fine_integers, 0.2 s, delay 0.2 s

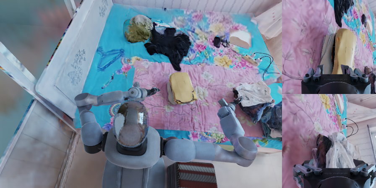R 507 -799 175, 67 -63 -40, 12 -44 89, 103. L 492 -135 216, 52 -59 -62, 17 -65 75, 46. Camera -176 -44 1273, 51 3 -86, 9 -100 2
50738,-79865,17495,19675,5748,6766,10300,49212,-13520,21604,22531,4751,5447,4562

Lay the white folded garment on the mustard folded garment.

50852,-81523,16777,19006,5813,6456,10340,48785,-13059,21604,22557,4747,5423,4686
